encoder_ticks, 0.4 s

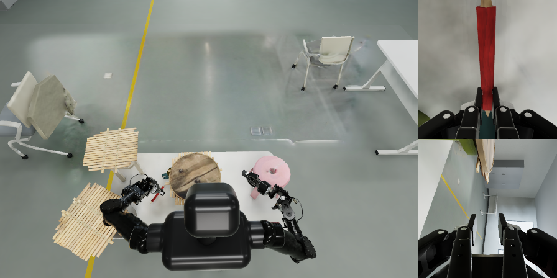R joints -11 -32 84 89 -61 39 16, 362 -232 294, 70 70 -14, 9 10 99, 30. L joints -40 38 -15 -70 116 -33 -5, 349 301 56, 22 -15 -96, 57 82 0, 13. Camera -95 5 1431, 52 -3 -85, -2 -100 2
1918,1680,3005,3062,1357,2497,2235,30,1598,2485,1883,1256,3366,1676,1992,13

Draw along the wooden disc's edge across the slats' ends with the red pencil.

1918,1680,3005,3062,1357,2497,2235,31,1596,2486,1882,1254,3364,1676,1992,0
